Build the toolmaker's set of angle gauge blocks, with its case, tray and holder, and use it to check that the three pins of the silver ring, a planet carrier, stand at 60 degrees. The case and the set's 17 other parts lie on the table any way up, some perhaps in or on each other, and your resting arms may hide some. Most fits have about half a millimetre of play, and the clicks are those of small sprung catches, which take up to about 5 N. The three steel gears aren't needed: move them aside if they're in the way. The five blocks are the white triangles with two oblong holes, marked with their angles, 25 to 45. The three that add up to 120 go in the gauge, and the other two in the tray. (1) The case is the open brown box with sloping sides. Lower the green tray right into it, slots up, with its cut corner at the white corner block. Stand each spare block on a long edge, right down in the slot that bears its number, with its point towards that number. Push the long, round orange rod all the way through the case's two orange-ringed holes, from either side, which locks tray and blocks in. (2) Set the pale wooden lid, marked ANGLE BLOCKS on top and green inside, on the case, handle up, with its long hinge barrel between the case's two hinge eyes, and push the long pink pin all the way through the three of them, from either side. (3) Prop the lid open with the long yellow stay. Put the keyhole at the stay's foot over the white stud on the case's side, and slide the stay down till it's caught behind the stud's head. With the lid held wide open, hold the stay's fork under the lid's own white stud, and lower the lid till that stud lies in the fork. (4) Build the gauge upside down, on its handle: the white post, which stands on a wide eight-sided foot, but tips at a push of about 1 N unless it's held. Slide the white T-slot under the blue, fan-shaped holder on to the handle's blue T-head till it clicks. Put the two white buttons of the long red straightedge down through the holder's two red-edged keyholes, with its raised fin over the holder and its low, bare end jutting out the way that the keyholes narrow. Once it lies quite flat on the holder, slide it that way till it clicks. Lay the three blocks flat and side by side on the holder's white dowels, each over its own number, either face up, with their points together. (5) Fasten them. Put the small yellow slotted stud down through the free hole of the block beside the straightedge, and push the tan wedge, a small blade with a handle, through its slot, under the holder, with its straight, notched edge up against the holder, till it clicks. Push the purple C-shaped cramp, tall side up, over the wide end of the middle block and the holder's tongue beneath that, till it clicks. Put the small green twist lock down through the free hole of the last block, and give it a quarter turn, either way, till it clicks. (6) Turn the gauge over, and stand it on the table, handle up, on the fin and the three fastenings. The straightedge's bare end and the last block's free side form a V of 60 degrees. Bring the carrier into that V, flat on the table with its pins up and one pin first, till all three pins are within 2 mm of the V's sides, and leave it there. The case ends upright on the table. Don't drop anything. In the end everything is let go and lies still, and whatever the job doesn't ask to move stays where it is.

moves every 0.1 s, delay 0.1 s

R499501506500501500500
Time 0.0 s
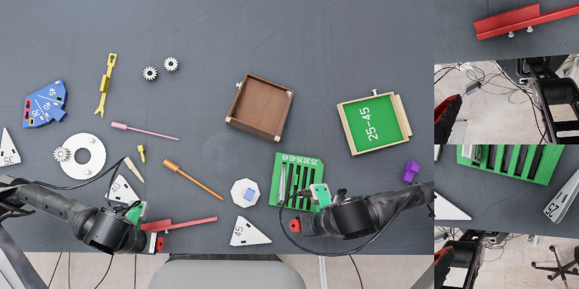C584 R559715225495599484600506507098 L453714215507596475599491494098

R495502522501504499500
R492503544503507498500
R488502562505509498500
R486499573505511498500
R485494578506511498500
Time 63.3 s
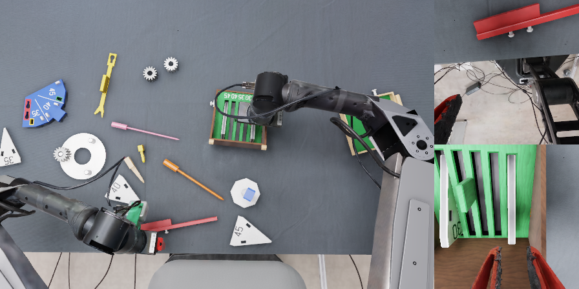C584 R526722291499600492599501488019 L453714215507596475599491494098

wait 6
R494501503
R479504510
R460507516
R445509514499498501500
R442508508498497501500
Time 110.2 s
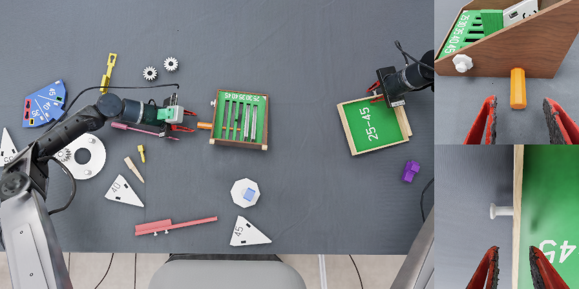C584 R609739314477597494525500403023 L482739296586549491489500401039

R499507499
R501505499
R501505499
R501503500500499499476
R502502500500499499476
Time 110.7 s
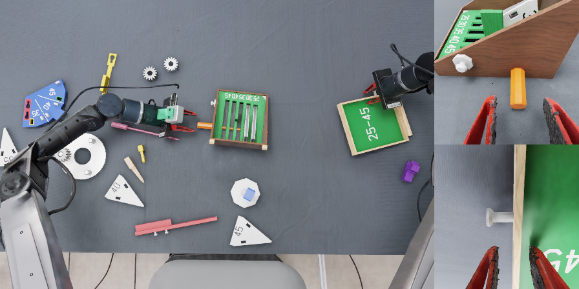C584 R608742314477597494525500403011 L482739296586549491489500401039

R501500500500499500489
hold
hold
R502500500
R502497500
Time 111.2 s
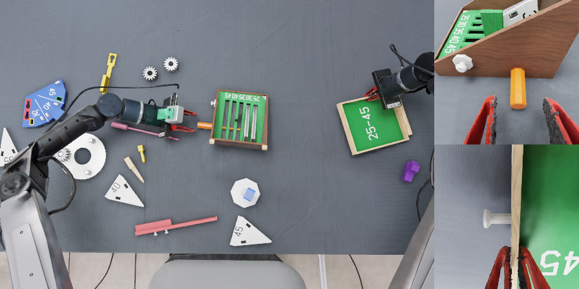C584 R608742314477597494526500403005 L482739296586549491489500401039

R502493500
R502488500
R502484500
R503480501
R503482502
R503483502
R502482501
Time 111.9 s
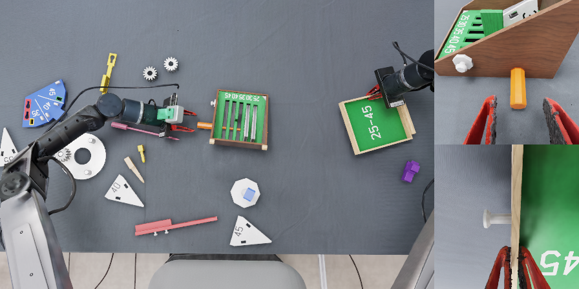C584 R608736313477597494526500404005 L482739296586549491489500401039

R502480501
R503483501
R503489502
R503493501
R502495500
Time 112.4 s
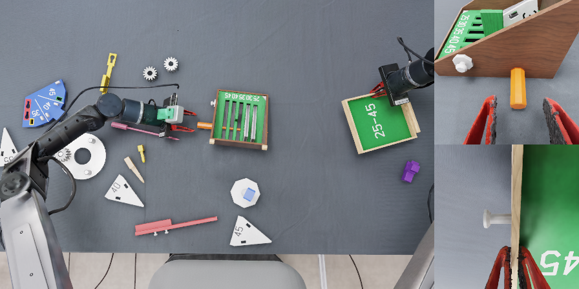C584 R608732314477597494526500404005 L482739296586549491489500401039

R502496500
R501496500
R501496500
R501497500
R501498501
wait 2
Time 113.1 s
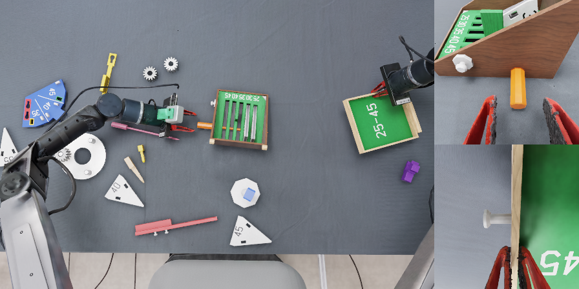C584 R608731314477597494526500403005 L482739296586549491489500401039

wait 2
R492498501501499502496
R473490505502493507496
R445479509505485513496
R419466512509478519496
R395452509511472525496
R385440501512469528496
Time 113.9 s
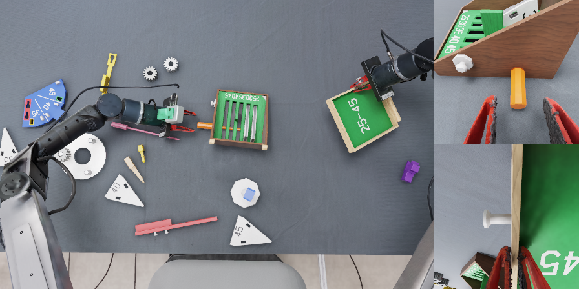C584 R581719316455589493549518415005 L482739296586549491489500401039

R382429491513467530496
R384422479513466531496
R391418467512467530496
R403419458511469529496
R418424453509472527496
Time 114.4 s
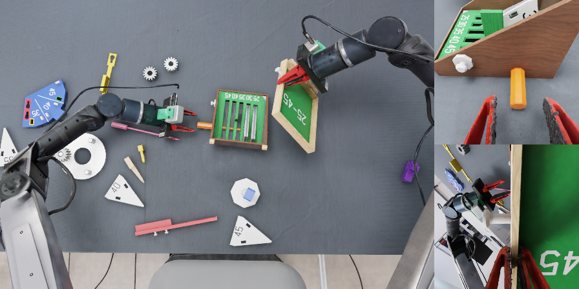C584 R528682304423558473563565458005 L482739296586549491489500401039

R434433453507477523496
R449444457506481519496
R464458466504486514496
R479475479502492508496
R490489491501497504496
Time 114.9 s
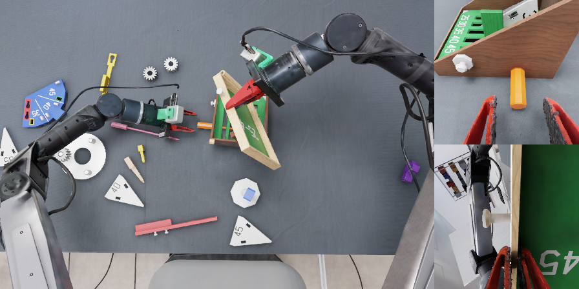C584 R505658286420538454550585482005 L482739296586549491489500401039

R496496498
R498498500
R498499500
R498499500
hold
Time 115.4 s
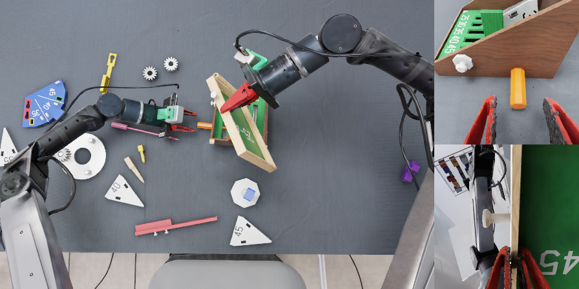C584 R505657286419537454549585483005 L482739296586549491489500401039

hold
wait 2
L501496501503502500500
L503486502511507500500
L506470503522514501500
L507455505533519501500
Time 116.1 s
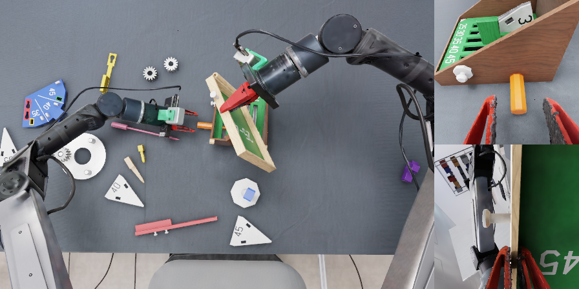C584 R504657286419537454549586483005 L483735295585551489479515403039

L507442506542524501500
L507434504549527501500
L507427499554530501500
L507424493556532502500
L507425487557532502500
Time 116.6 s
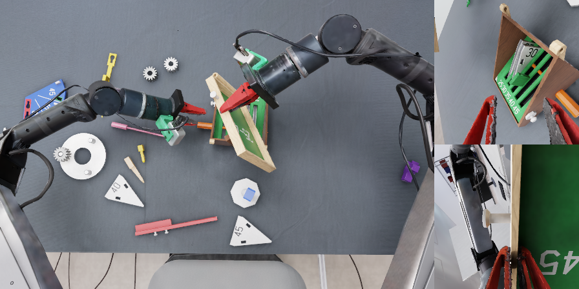C584 R504657286419536454549586483005 L489704293580560494441576471039

L507428482555531501500
L505434477552529502500
L504443476547525502500
L503453476539521501500
L502465481529516501500
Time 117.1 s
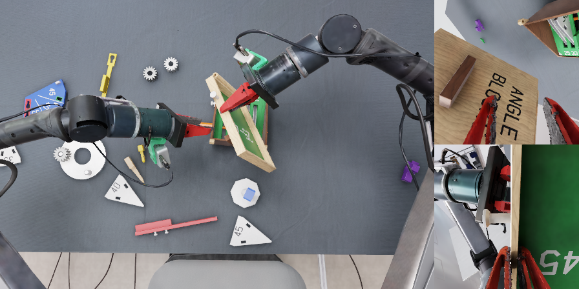C584 R504657286419536454549586483005 L493675281579560507450558565039

L500479489518509501500
L499490496507503500500
L499497500
hold
hold
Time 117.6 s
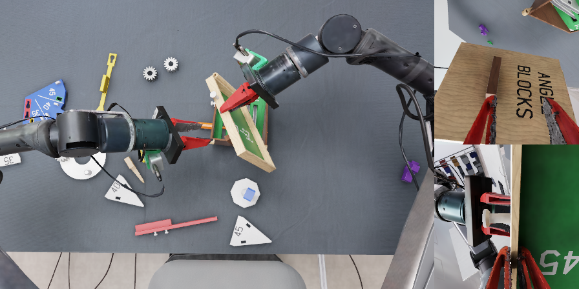C584 R504657286419536454549586483005 L493670278579560510455546577039

hold
L506492497505504499500
L516480489512511497500
L520476486513513497500
L513486490506507498500
L506495496
L502499498
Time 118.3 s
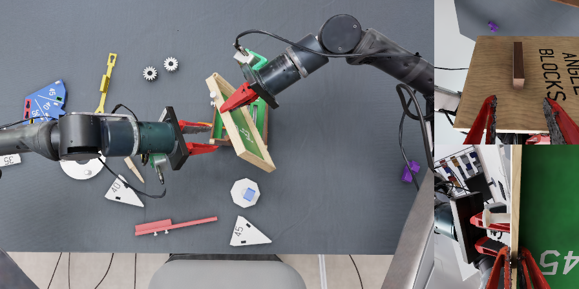C584 R504657286419536454549586483005 L497663275583556508467536587039

hold
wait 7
L504504502500500500488
L508508503500499500488
L509509504499499500494
L506507502
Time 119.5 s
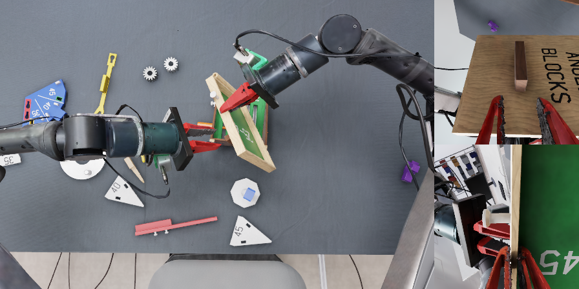C584 R504657286419536454549586483005 L500664275583555508467536587028

L505505503
L506506503
L507507503
L506507502
L504504503
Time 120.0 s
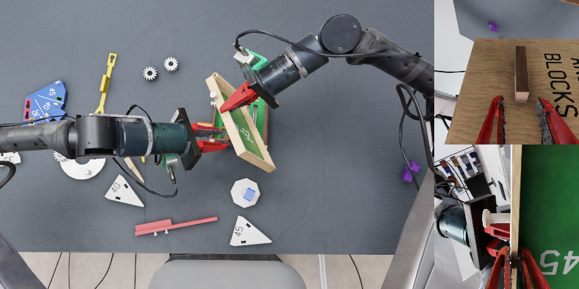C584 R504657286419536454549586483005 L503667275583556508467537587028

L504504503
L504504503
L504504502
L504504502
L503503503
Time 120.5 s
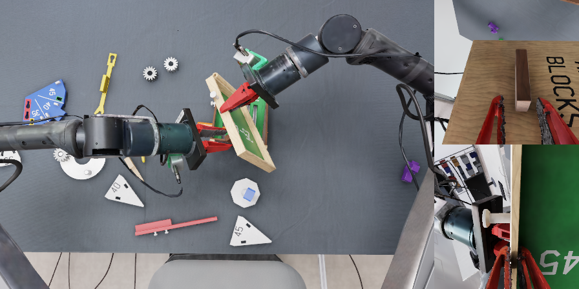C584 R504657286419536454549586483005 L505668276583556508467537587028

L503503503
L502502503
L503503502
L503503503
L502503502
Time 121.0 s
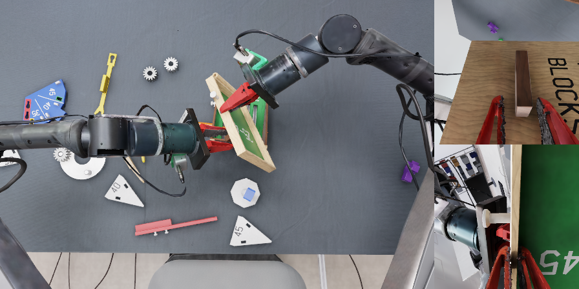C584 R504657286419536454549586483005 L506669276583556508467537587028

L502502503
L502502503
L502502503
L501502502
L501502502
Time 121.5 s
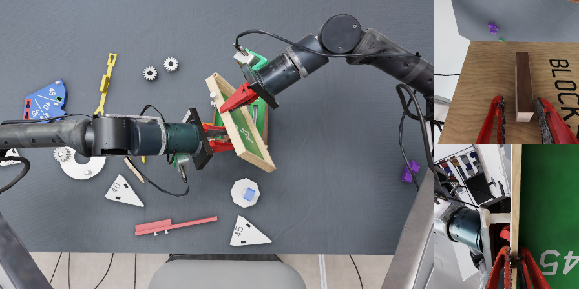C584 R504657286419536454549586483005 L507670276583556508467537587028

L501502502
L501502502
L501502503
L502503503
L502503503
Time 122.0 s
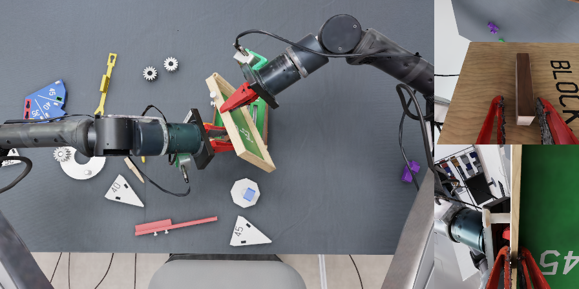C584 R504657286419536454549586483005 L508670276583555508467537587028

L501503502
L500502503500499501473
L499501503500499501473
L500500502500499500487
L500500501500500500489
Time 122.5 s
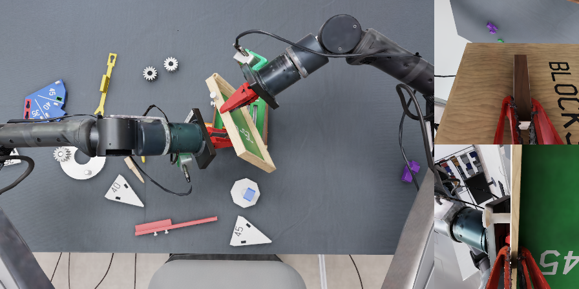C584 R504657285419536453549586482005 L509671276583556508467537587012

L500500501500500500489
L500500502500499500489
hold
hold
hold
hold
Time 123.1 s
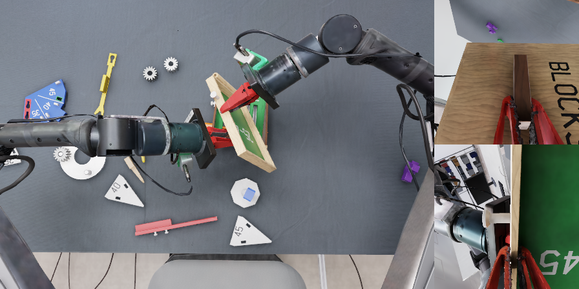C584 R504657285419536454549586482005 L509671276583556508467537587012

R500500500500500500517
R500500500500500500517
R501500500500500500513
hold
hold
hold
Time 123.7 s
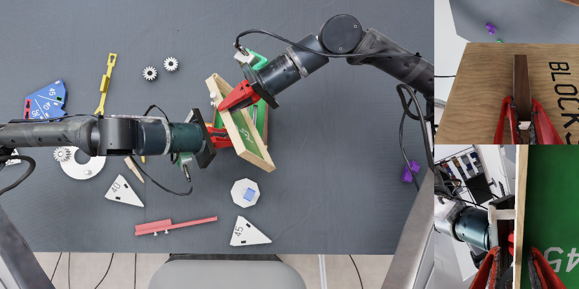C584 R504657286419536454548586482021 L509672277582556508466537586012

hold
R504498502
R508497505
R508497506
R509497507
R509497506
R507498505
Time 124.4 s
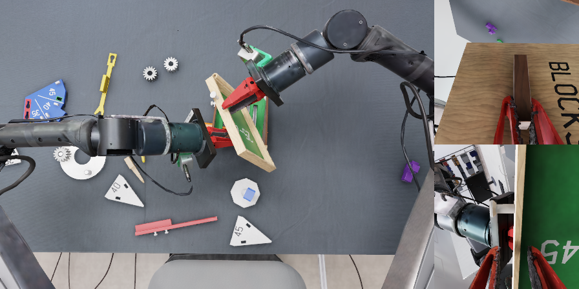C584 R507656287419536453549586483021 L509672277582556508466537586012

R507497505
R507497505
R508497506
R507498505
R506498504
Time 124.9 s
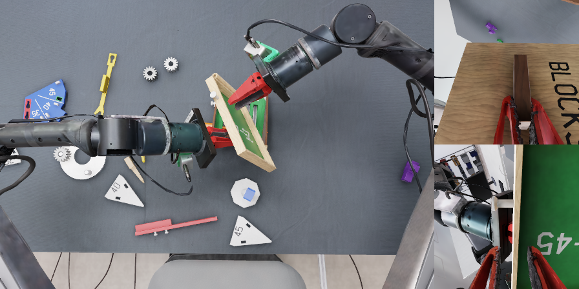C584 R510655289419536453548586483021 L509672277583556508466537586012

R506498504
R505498504
R505498504
R505499503
R505499503
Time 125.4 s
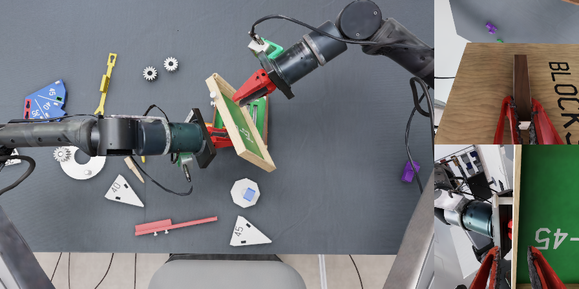C584 R511654290419536453548586483021 L509672277583556508466537586012

R504499503
R504498503
R504499503
R504499503
R504499503
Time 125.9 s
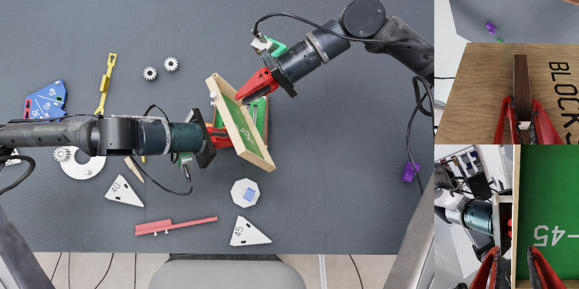C584 R513653290419536453548586483021 L509672277583556508466537586012

R504499502
R504499502
R504499503
R504499503
R504499503
